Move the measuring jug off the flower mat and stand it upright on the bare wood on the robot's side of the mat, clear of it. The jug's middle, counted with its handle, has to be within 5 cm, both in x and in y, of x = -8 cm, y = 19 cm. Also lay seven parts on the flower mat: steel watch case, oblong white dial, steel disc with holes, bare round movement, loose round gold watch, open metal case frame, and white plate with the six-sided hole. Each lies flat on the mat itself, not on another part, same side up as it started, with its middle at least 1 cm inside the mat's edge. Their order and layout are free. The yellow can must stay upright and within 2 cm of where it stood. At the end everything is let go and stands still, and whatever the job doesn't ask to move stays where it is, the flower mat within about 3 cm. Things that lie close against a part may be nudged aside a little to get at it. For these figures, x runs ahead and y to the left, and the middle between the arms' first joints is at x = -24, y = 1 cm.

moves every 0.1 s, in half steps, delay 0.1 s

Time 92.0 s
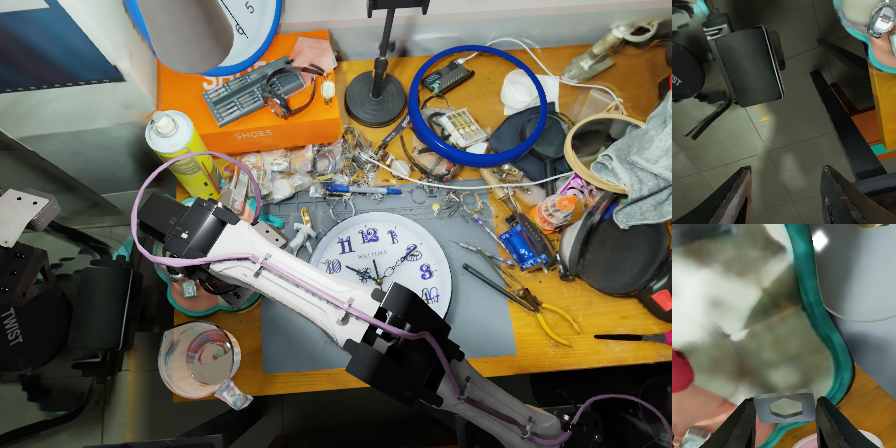C573 R461684279491599489574499433030 L405645277500600498596500471035

R498504498
R500504498
R500496498
R498490498
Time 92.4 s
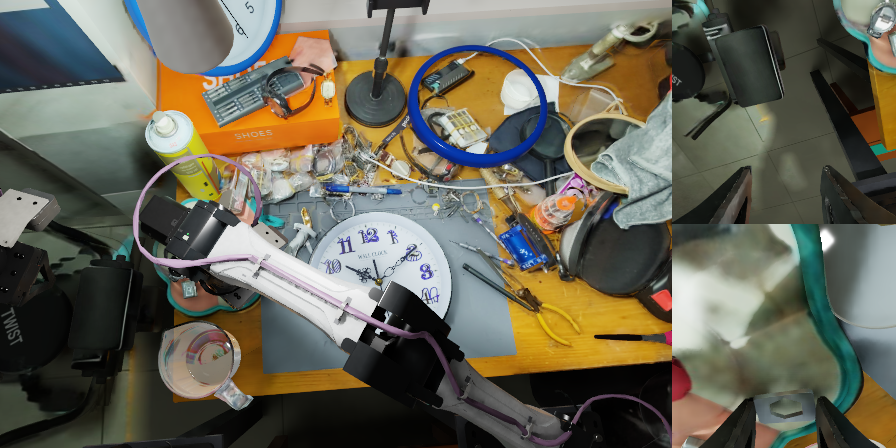C573 R460685279491599490574500433030 L405645277500600498596500471035

R500490498
R500490498
R502490496
R502490496
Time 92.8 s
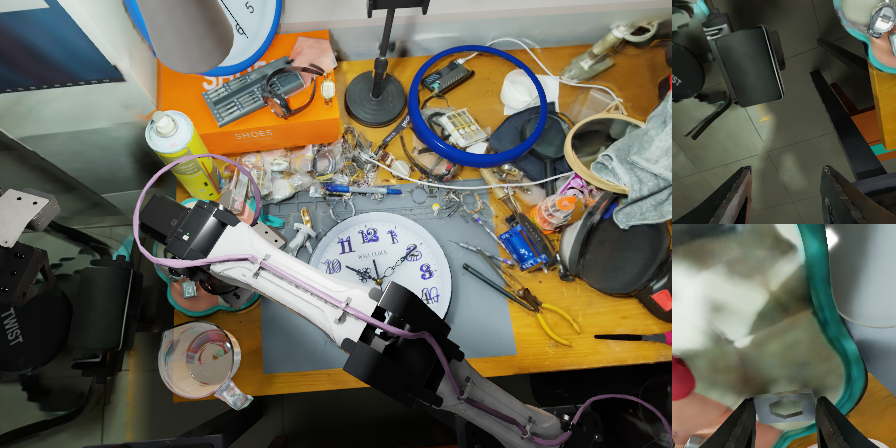C573 R460685279490599490574500433030 L405645277500600498596500471035

R502490496
R502490498
R502492498
R500492498
